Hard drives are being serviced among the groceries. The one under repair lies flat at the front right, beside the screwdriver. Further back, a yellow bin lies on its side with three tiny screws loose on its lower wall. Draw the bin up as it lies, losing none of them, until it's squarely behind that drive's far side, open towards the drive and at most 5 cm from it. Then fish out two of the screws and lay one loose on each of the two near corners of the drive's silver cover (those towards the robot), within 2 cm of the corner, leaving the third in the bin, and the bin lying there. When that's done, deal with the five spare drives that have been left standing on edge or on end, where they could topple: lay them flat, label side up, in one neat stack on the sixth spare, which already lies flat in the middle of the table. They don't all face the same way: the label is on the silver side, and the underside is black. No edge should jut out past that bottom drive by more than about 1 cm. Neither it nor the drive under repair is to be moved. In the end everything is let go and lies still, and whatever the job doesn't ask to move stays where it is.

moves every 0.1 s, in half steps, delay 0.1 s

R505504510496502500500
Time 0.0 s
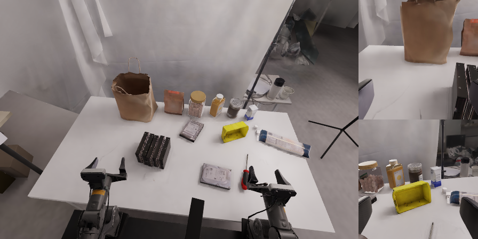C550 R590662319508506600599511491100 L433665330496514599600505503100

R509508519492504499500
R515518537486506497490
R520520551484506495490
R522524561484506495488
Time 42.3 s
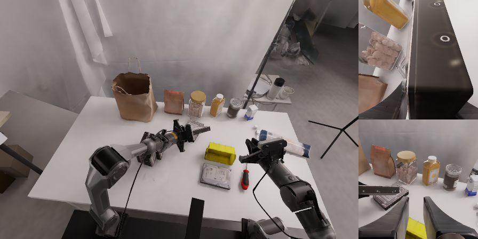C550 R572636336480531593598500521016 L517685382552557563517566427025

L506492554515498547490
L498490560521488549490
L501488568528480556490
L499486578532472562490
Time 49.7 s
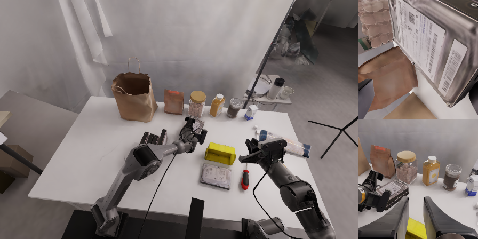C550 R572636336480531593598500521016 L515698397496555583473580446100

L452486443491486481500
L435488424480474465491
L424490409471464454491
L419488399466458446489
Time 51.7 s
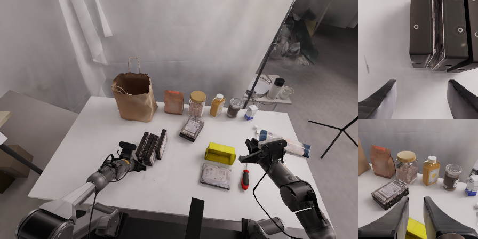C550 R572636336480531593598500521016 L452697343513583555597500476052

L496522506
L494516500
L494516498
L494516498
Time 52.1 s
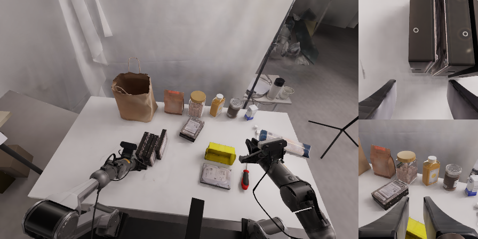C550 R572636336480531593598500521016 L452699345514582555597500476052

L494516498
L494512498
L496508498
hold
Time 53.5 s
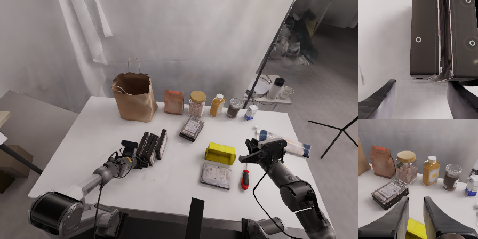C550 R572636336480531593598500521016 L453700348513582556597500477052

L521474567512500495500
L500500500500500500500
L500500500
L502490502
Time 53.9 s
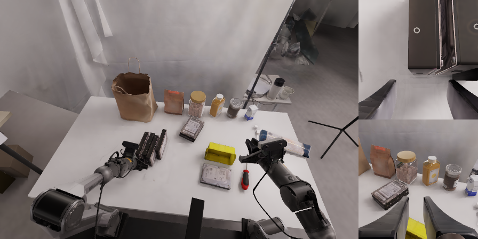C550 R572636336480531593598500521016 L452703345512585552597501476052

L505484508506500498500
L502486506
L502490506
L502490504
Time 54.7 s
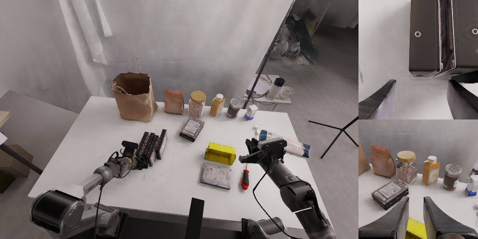C550 R572636336480531593598500521016 L452702347512583554597500477052

L509484513
L509486511
L507488512
L507486514
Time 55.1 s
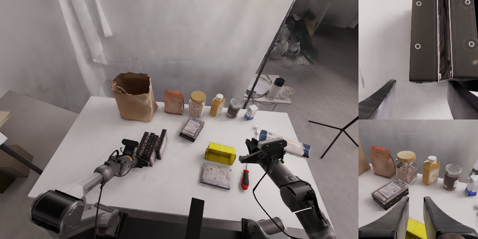C550 R572636336480531593598500521016 L453700349512582555598500478052

L507482518
L508480522
L510478523
L510474525508500497500
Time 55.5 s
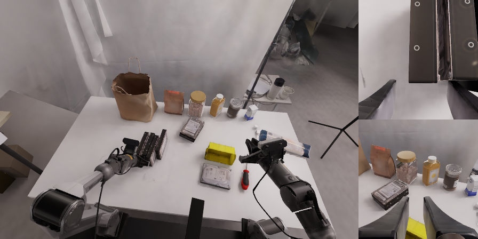C550 R572636336480531593598500521016 L453700349511584553597502476052

L510470529508498495500
L510468531510498495500
L512466533510498495500
L512466533510498495500
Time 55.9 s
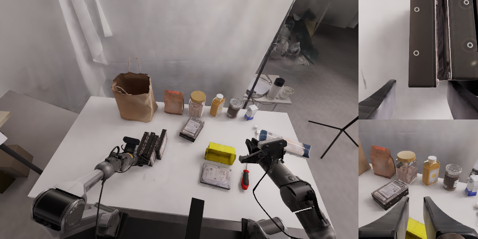C550 R572636336480531593598500521016 L453698350511585552597502476052

L510468531510498495500
L510468533510500495500
L512468533510500495500
L510468533508500495500
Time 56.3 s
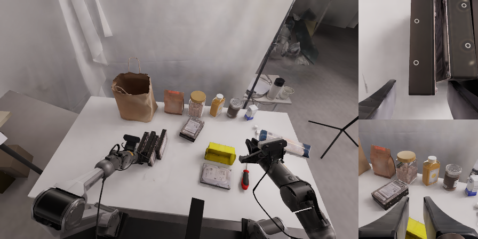C550 R572636336480531593598500521016 L454697351511584553597502476052

L510472535508498495500
L511476537508498495500
L510478535510498495500
L511478537510498495500
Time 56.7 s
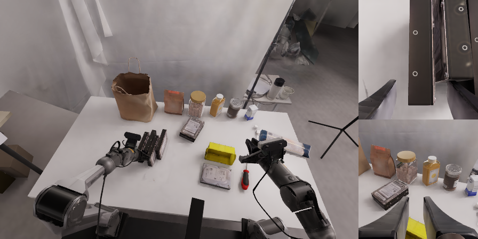C550 R572636336480531593598500521016 L455696354511585552597502476052

L511478539510498495500
L511476539512498495500
L511474539512498495500
L513478541512498495500
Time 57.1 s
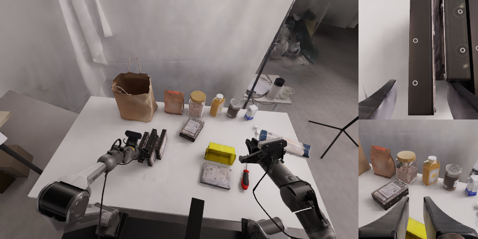C550 R572636336480531593598500521016 L455695356511585552597502476052

L511478541510498495500
L511480541510498495500
L500500500500500500500
L500500500
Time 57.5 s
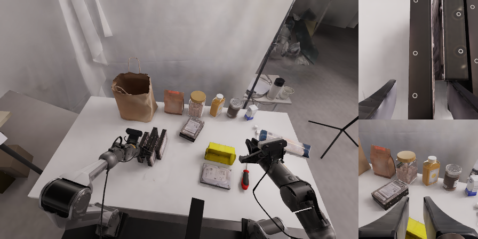C550 R572636336480531593598500521016 L456695358512584552597502476052

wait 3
L498502500
L498508496498498498500
L496508496
L498514496
L498518496
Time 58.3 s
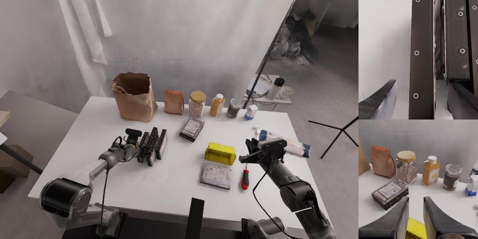C550 R572636336480531593598500521016 L455695358512584552597500477052

L498522496
L498522496
L498520498
L500520498
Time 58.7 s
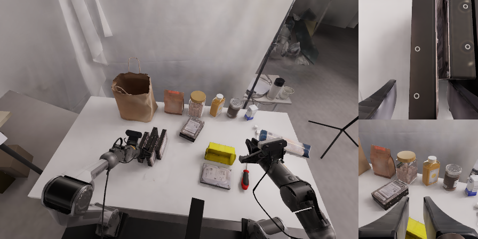C550 R572636336480531593598500521016 L455698358512585552597500477052

L500520498
L500518498
L500512498
L500506498
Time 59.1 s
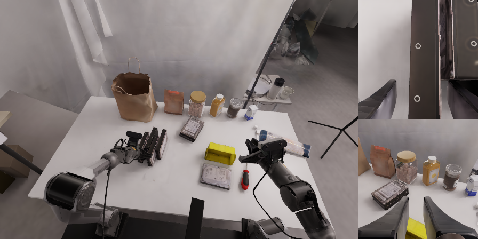C550 R572636336480531593598500521016 L455700358512585552597500477052

L500504496
L500504496
L500504496
L498504498
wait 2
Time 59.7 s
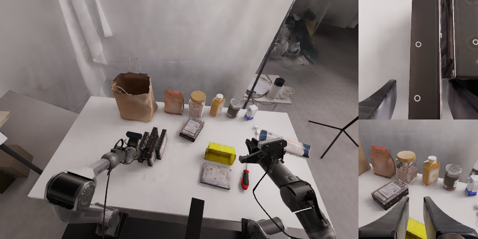C550 R572636336480531593598500521016 L455701358512585552597500477052

hold
L500502498500500500460
L500502500500500500460
L500500500500500500464
L500498500500500500476
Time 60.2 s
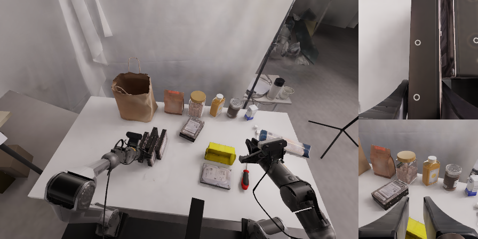C550 R572636336480531593598500521016 L455701358512585552597500477025

L500500500500500500476
L500500500500500500476
L498480502
L494460504502500500490
L492450503
L492442503
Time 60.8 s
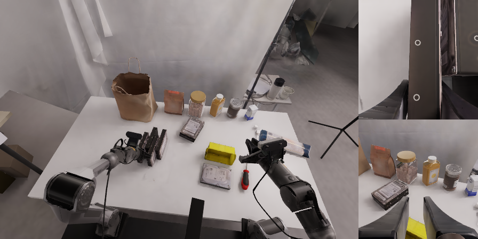C550 R572636336480531593598500521016 L454700357511586550597501477026

L499446512508498497490
L503452520514500495490
L506456528516500495490
L508456530518500495490
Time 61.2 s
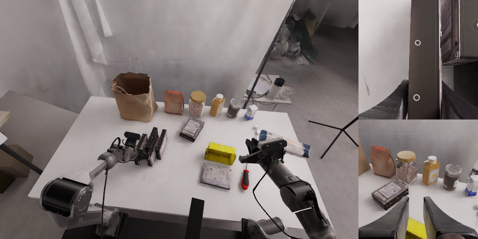C550 R572636336480531593598500521016 L453699354510589545597501477025

L508458528518500495490
L508458528516498495490
L508462526514500495490
L505474520512500497490
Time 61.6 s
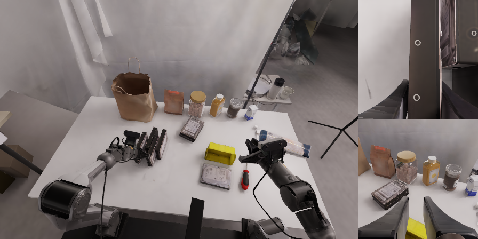C550 R572636336480531593598500521016 L453695356511586549597500477025

L503486510506500500490
L500496504
hold
hold
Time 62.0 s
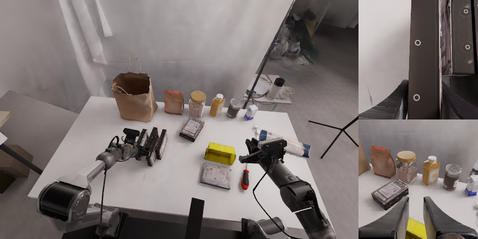C550 R572636336480531593598500521016 L453694357512585551597500478025

hold
L501482512503502508490
L500466522503504516490
L499430546506502532490
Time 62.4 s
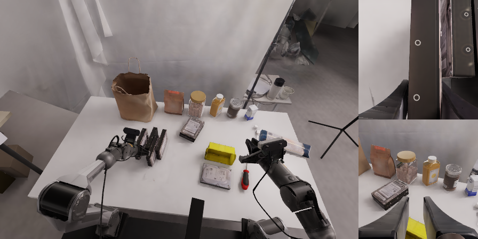C550 R572636336480531593598500521016 L453692359510585552597503477025

L496404560509502545490
L513392569511502543490
L529390572510506535490
L567418564499512508490
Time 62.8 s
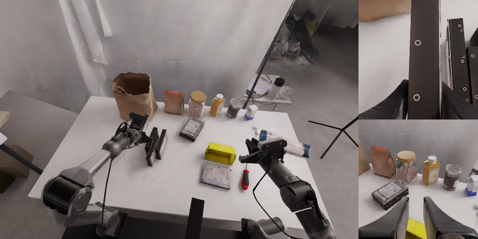C550 R572636336480531593598500521016 L456672372494580560593526475025

L594444554489518485490
L615478542477518461490
L630500531468516444490
L632518525463510434490
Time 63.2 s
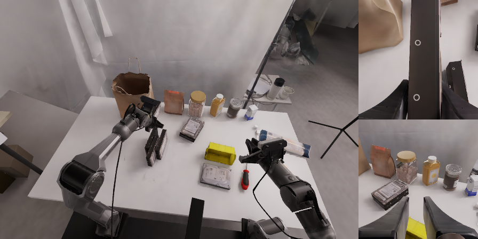C550 R572636336480531593598500521016 L472664382509582557594512467025

L628526523461508431490
L628538527463512434490
L631546533465520436490
L633552539470526438490
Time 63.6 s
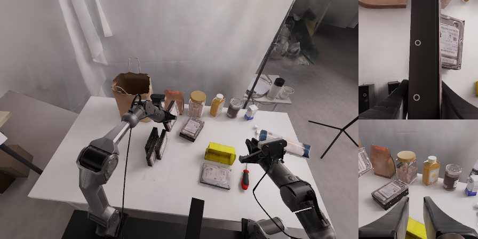C550 R572636336480531593598500521016 L493670388542582539589470466025

L635554541472530438490
L626550531472526438490
L618544520472520438490
L582536502477514454490
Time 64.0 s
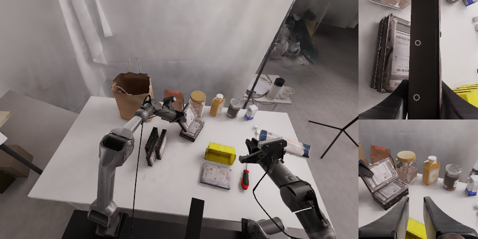C550 R572636336480531593598500521016 L513682397570568522571439465025

L554530492484512467490
L533516484490510479490
L523502480497510486490
L517494481497510488490
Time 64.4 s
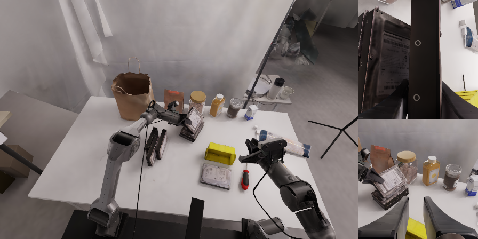C550 R572636336480531593598500521016 L520690399579559516561427470025

L515492479495508490490
L514490477495508492490
L514490477495508492490
L512490477495508492490
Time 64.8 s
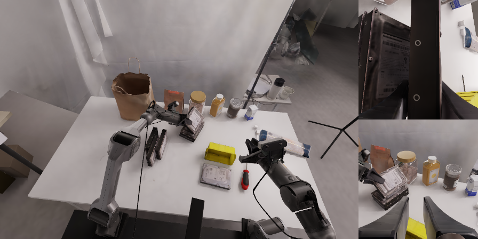C550 R572636336480531593598500521016 L521691399580558517560426469025

L512490477495508492490
L511490481496508494490
L509490483498508494490
L507492487498506496490
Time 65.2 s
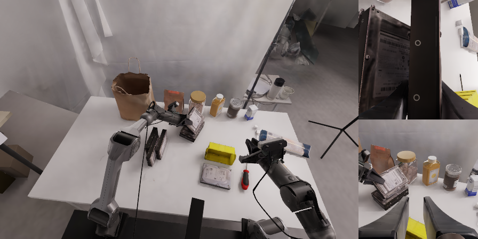C550 R572636336480531593598500521016 L521691398581557515558425470025

L506494494
L502496496
hold
hold
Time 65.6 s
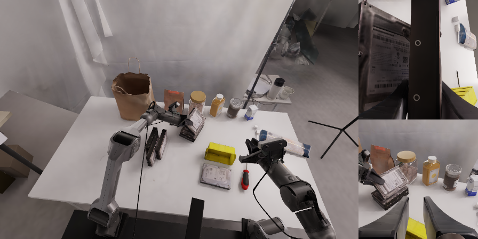C550 R572636336480531593598500521016 L522690397582556513557424469025

hold
L504498494
L507496489500504500490
L507504489
L505512492
L504512496502502500506
L500510498
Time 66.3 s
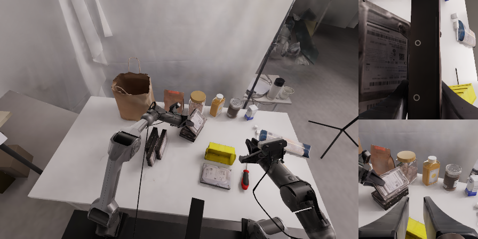C550 R572636336480531593598500521016 L523690395582555511556424468025

L494518500498500502514
L488528501494498504512
L482520505494498504522
L478514508494498506516
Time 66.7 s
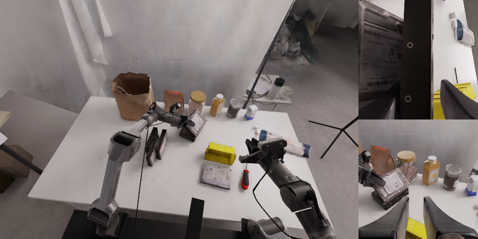C550 R572636336480531593598500521016 L523690395583555511555423467046

L476512508494498506523
L473514510494500506516
L472520508494500506521
L474528508494498506514
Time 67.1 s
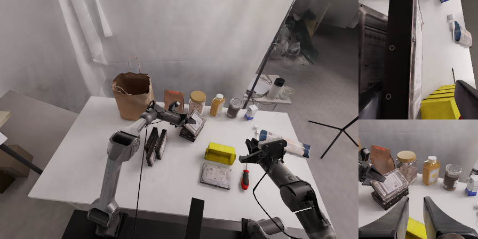C550 R572636336480531593598500521016 L522687396583554511554423467072

L480540505494498506517
L484544503495498508512
L486550501495498508510
L486554501495498508505
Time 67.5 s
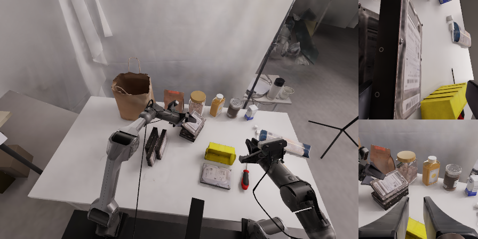C550 R572636336480531593598500521016 L521687397584554511554423467094

L486544503496498506505
L490532505498498504500
L490532505
L488534505
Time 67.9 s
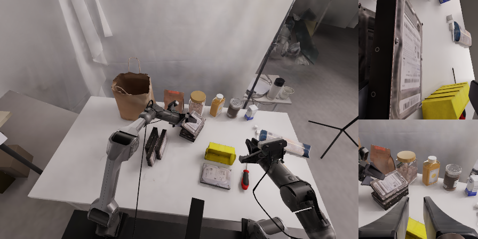C550 R572636336480531593598500521016 L521687397584553511554423466099

L490534505496498504500
L490534505496498504500
L490536505496498506500
L490536503496498506500
